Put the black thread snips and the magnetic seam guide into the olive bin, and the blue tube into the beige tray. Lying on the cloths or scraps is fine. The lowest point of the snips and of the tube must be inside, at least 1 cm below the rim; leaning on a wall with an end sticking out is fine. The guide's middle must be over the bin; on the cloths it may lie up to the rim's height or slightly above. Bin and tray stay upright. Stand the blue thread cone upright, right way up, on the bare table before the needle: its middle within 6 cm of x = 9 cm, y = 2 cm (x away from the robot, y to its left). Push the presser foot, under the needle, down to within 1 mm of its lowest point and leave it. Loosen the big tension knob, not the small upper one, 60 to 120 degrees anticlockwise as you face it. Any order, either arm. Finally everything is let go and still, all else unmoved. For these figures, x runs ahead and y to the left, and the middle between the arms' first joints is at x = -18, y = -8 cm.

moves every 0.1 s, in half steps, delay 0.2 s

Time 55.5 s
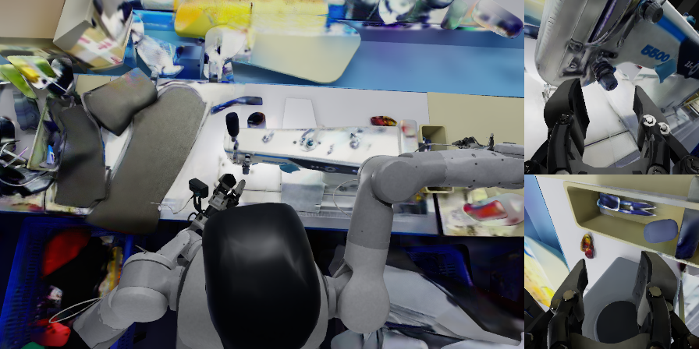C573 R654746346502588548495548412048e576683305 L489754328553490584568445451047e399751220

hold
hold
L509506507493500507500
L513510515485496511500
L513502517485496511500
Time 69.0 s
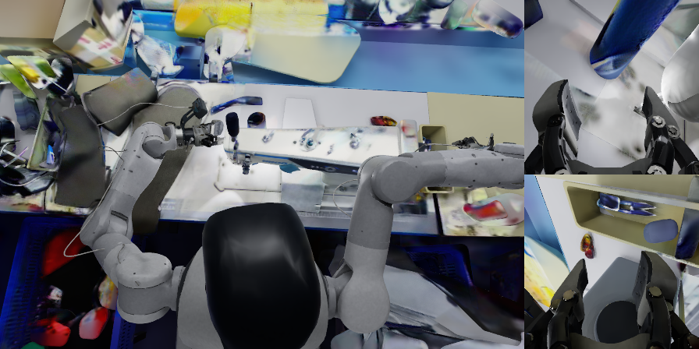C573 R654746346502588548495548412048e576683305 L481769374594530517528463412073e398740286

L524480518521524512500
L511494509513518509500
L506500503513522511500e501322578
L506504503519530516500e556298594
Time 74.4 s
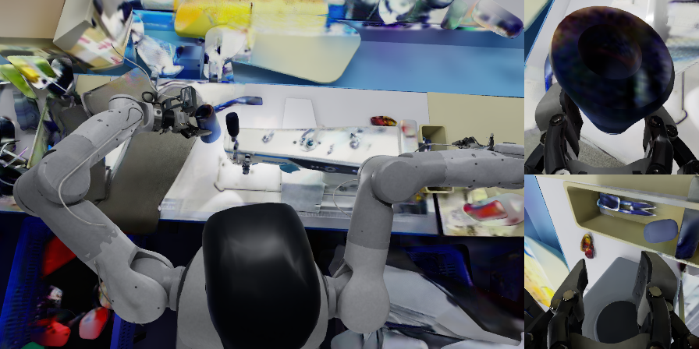C573 R654746346502588548495548412048e576683305 L468743366586548514516499401063e400664293

L518570354494516503490e444522459
L532556341496518498490e442528453
L547534343499520492490e446530452
L552514361501518490490e456530458
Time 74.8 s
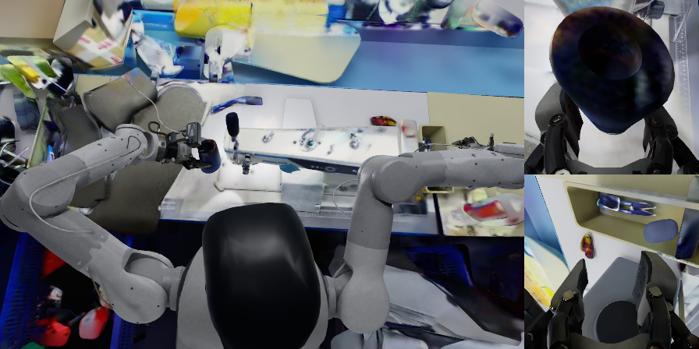C573 R654746346502588548495548412048e576683305 L471758338585552503506497400063e391668286

L549500389503514490490e467524465
L532494433503510492490e480516478
L514496473e491506491
L504498496
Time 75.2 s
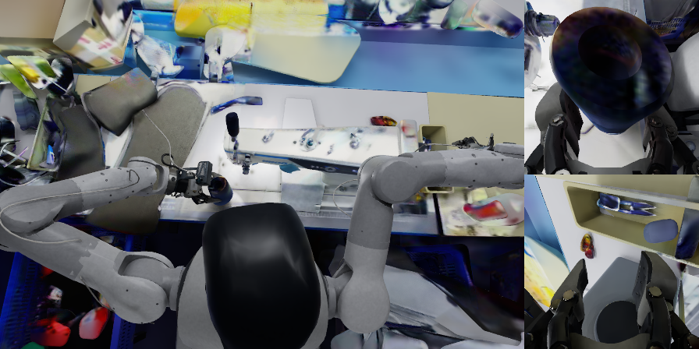C573 R654746346502588548495548412048e576683305 L479760316588547495494499400063e384673279

hold
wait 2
L502510500
L502522500
L500524498
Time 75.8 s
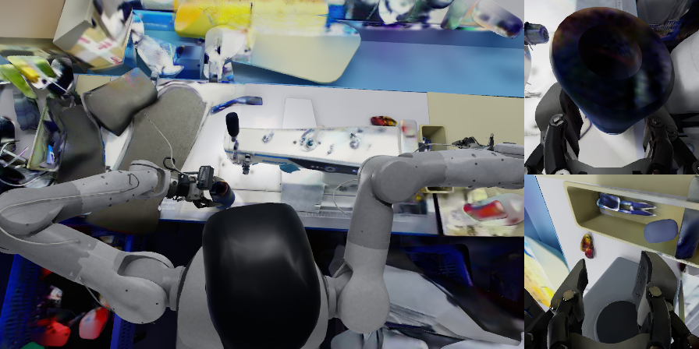C573 R654746346502588548495548412048e576683305 L480761315589546495494500400063e383674279

L500518500
L500512500
L500508500
L500504500500500500530
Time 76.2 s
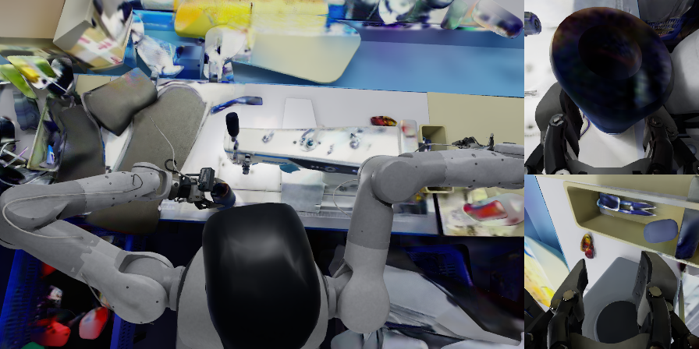C573 R654746346502588548495548412048e576683305 L480764315588546495494500400063e384675281

L500500500500500500530
L498500500500500502525
L498502500500500502507
hold
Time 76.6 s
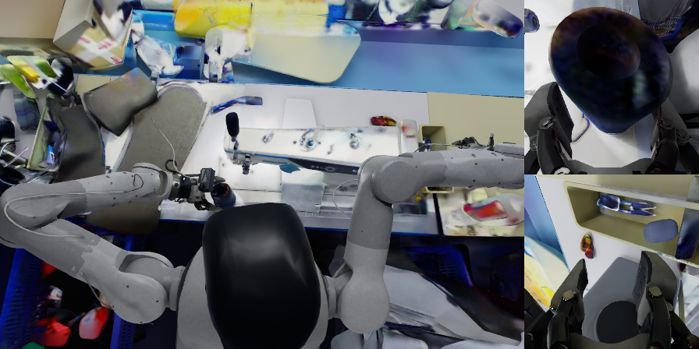C573 R654746346502588548495548412048e576683305 L480764315588547495494500400091e384675281

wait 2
L476484502
L452468502
L435454510502498498506
L427450512502498498506
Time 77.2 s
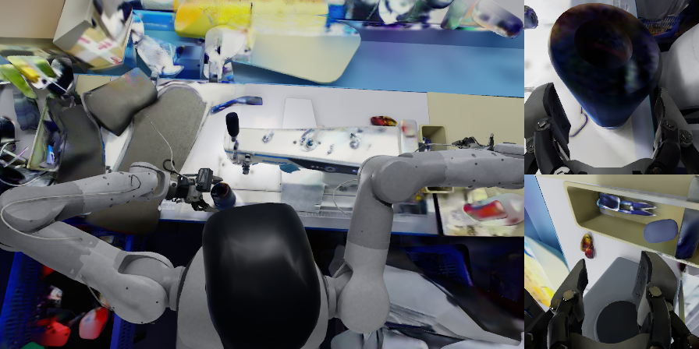C573 R654746346502588548495548412048e576683305 L474760314588547493493499400092e381675274

L425448514502496500507
L427448514
L457468510e508468477
L485490507e510478499
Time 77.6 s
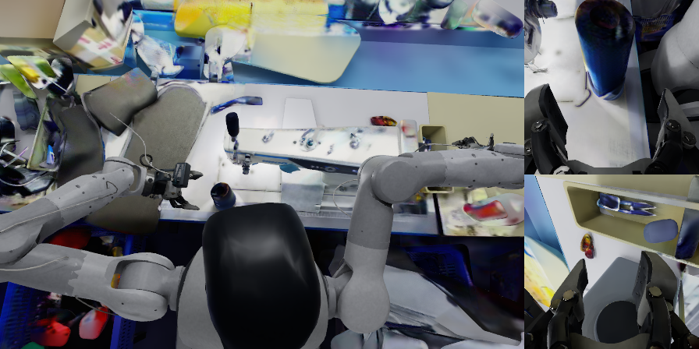C573 R654746346502588548495548412048e576683305 L461752315588546494494498400099e377673264

hold
hold
hold
hold
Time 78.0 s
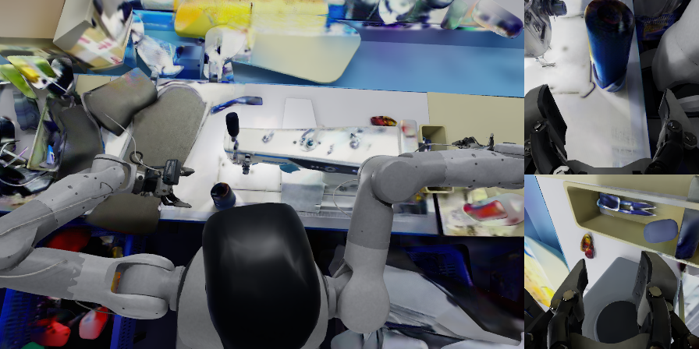C573 R654746346502588548495548412048e576683305 L459750316588547495495499400099e378670262

hold
hold
hold
hold
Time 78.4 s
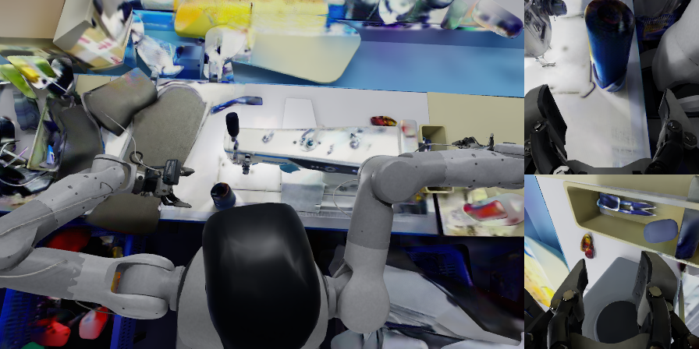C573 R654746346502588548495548412048e576683305 L459750316588547495495499400099e378670262

hold
hold
hold
hold
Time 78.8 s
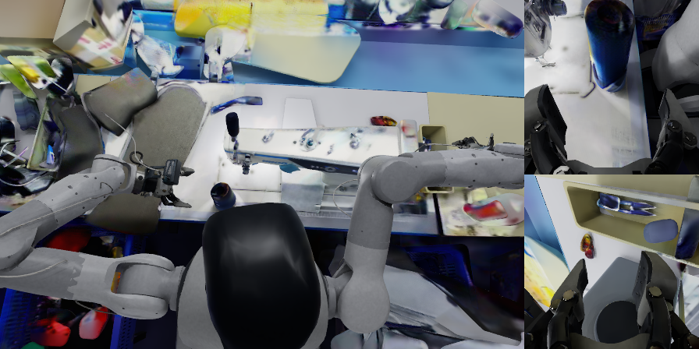C573 R654746346502588548495548412048e576683305 L459750316588547495495499400099e378670262

hold
hold
hold
hold
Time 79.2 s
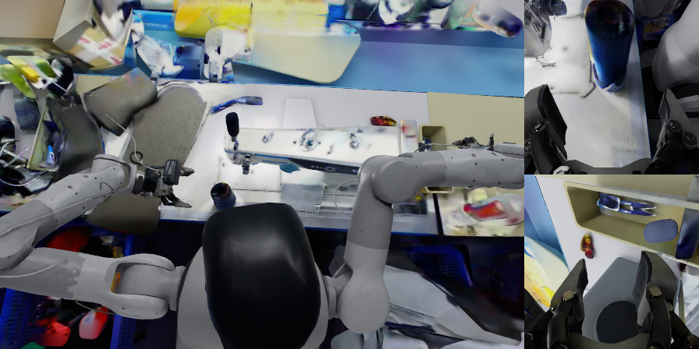C573 R654746346502588548495548412048e576683305 L459750316588547495495499400099e378670262

done
